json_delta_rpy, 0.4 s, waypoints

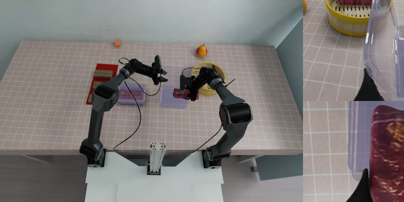R 330 -183 114, 7 25 -96, 100 -6 5, 54. L 441 -60 119, 10 -82 -56, -99 -11 -1, 46. Camera -183 18 999, 46 0 -89, 1 -100 1

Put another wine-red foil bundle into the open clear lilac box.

{"right": {"position": {"x": 13.9, "y": 64.1, "z": -17.5}, "rotation": {"roll": -0.1, "pitch": -1.1, "yaw": -0.6}, "grip": 0.41}, "left": {"position": {"x": 0.4, "y": 0.6, "z": 1.0}}}
